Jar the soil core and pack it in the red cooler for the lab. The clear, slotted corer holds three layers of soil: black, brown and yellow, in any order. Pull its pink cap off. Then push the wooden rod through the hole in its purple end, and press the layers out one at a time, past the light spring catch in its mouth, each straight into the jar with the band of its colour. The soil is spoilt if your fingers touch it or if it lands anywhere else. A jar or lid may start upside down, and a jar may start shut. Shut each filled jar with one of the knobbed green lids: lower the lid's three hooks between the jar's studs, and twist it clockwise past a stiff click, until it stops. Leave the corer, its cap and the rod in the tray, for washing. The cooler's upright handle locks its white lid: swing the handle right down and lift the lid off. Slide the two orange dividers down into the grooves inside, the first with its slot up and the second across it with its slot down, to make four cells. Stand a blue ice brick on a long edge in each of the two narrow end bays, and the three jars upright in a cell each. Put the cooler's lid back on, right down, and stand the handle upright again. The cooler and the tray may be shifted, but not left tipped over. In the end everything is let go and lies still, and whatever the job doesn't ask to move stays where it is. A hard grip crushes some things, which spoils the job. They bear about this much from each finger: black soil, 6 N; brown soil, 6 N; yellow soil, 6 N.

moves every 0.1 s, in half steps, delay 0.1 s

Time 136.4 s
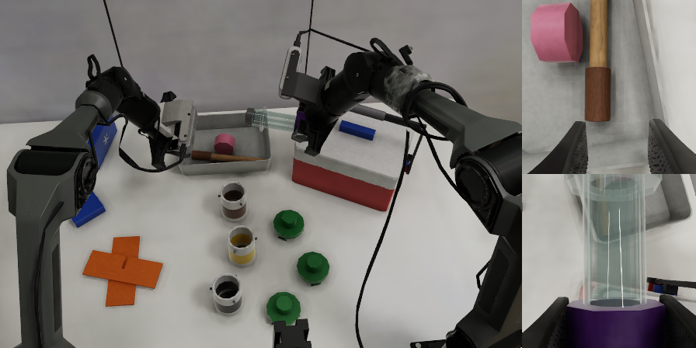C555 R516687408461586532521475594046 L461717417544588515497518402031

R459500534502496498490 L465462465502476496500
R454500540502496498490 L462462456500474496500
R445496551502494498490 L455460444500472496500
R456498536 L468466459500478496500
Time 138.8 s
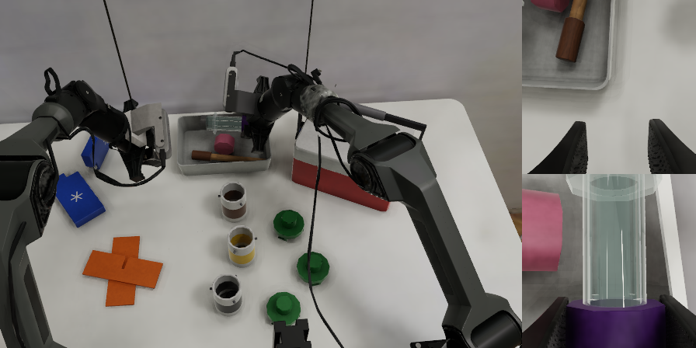C555 R491724439460584538507462592046 L450708405542587524518518403031

R488518495
R491514493
R490512495
R490512495
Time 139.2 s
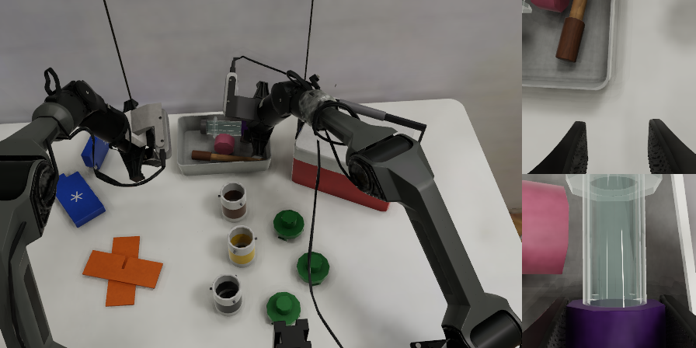C555 R491727439460584538507462592046 L450708405542587524518518403031

R490512495
R490506495
R493502493
R493502493
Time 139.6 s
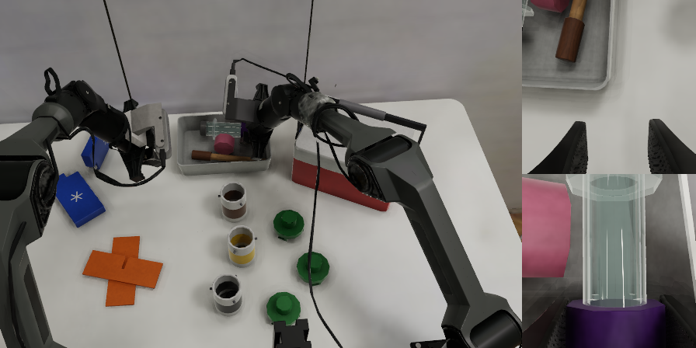C555 R491728439460583538507461592046 L450708405542587524518518403031

R493502493
R493502493
R493502493
R493502493
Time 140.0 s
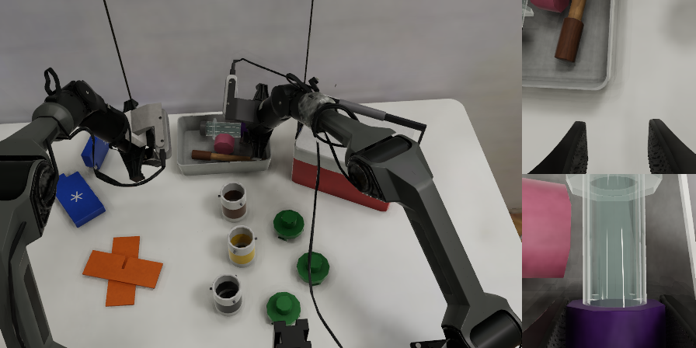C555 R491728439459583538507461592046 L450708405542587524518518403031

R495502493
R495502493
R497502494
R499502494
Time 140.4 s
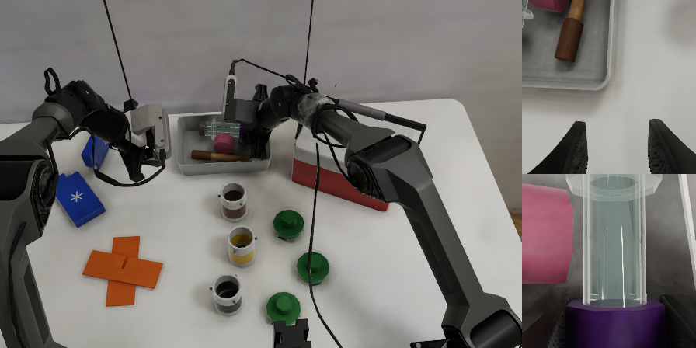C555 R490728439459583538508461592046 L450708405542587524518518403031

R500502496
R500502496
R500502496
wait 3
R500500498498500500514
R500500498498500500513
R500500498498500500511
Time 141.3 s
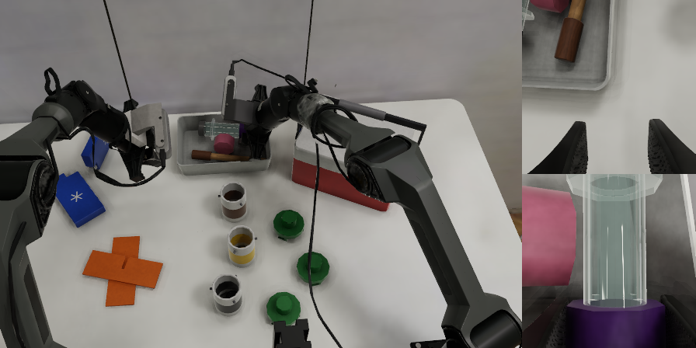C555 R490729438459583538507462592052 L450708405542587524518518403031

hold
R503498506
R503498506
R515464495
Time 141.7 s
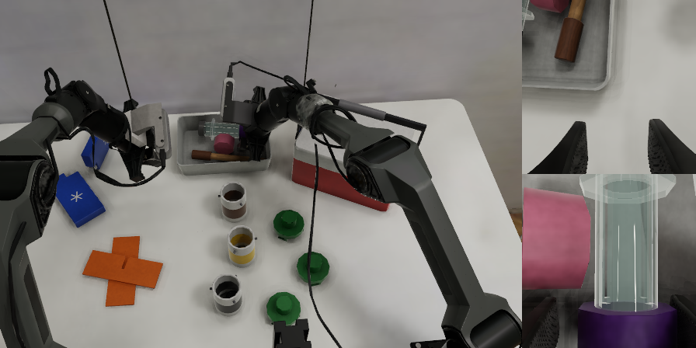C555 R489729437459583537507462592058 L450708405542587524518518403031

R526430484
R530392483505506494500
R531366489509514491500
R537358491514522483500
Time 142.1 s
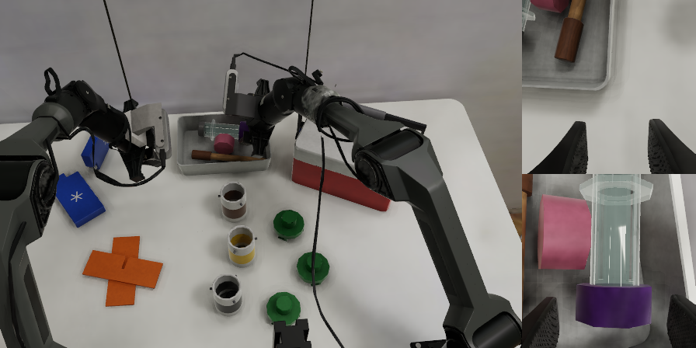C555 R492718435460584538508462592058 L450708405542587524518518403031

R540360486516528477500
R548370476514530475500
R561374474516532475500
R573400475516528477500
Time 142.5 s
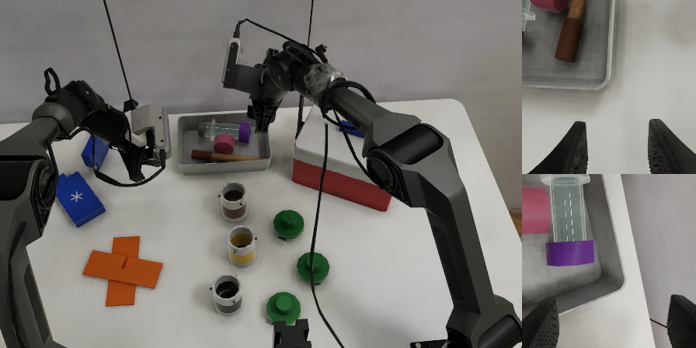C555 R499693432479584550517453587058 L450708405542587524518518403031

R581428473514524481500
R583454470512522481500
R560474480507516487500
R562484480509516487500
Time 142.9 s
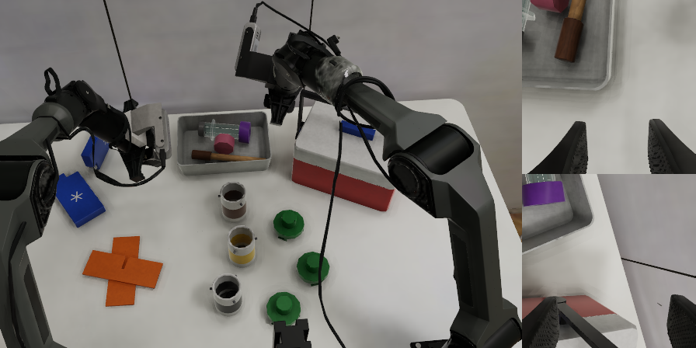C555 R510683427492582557522446581058 L450708405542587524518518403031

R569490474509516487500
R579492467511518485500
R556488481511512489500
R554488483513512489500
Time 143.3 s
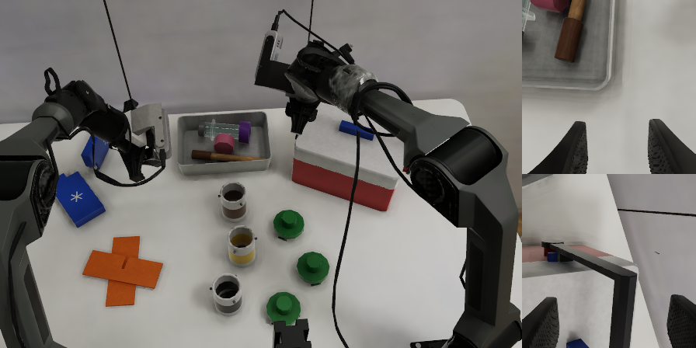C555 R522683422505581559524442578058 L450708405542587524518518403031

R560488478513512489500
R571490473513514487500
R556490481513510491500
R547490486513510491500
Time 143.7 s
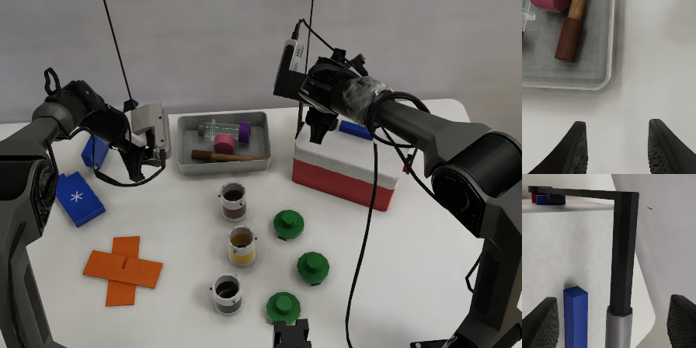C555 R533682417516577561526437573058 L450708405542587524518518403031

R541490488511508493500
R537492489511508493500
R533492491509506493500
R527492492507506495500
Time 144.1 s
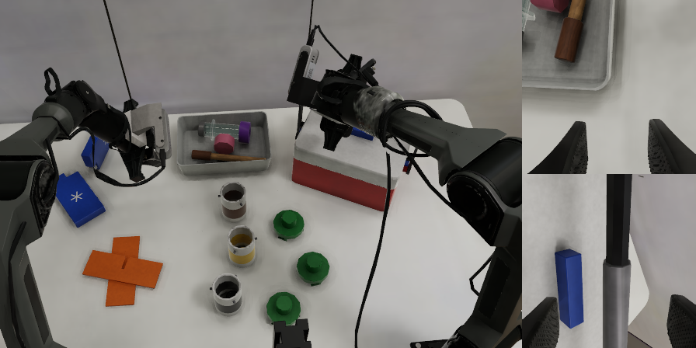C555 R540682414523574564527432568058 L450708405542587524518518403031

R523492494507504495500
R523492494505504494500
R521492494505504494500
R521492494505504494500
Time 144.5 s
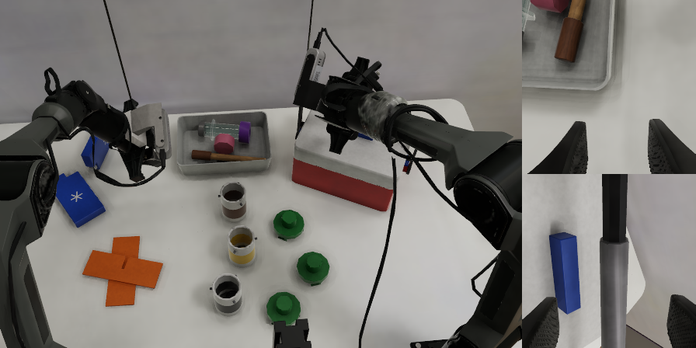C555 R543682413525572565527431567058 L450708405542587524518518403031

R523494494505504494500
R518494496505502494500
R512494499
R508494501
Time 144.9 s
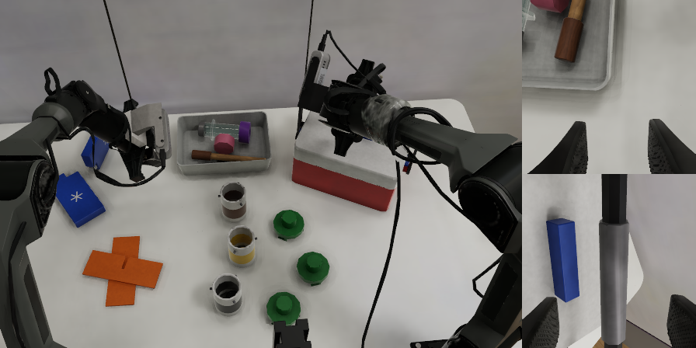C555 R545682412527571565527430566058 L450708405542587524518518403031

R508494501
R506494501
R506492501
R504494502
